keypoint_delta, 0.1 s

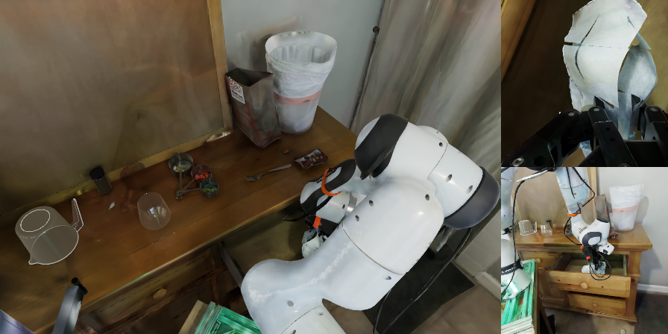R 209 1002 630, -25 97 2, -82 -22 52, 29. Camera 860, -1 73 69, 100 1 0

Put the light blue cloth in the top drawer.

R492531505475494527524506497
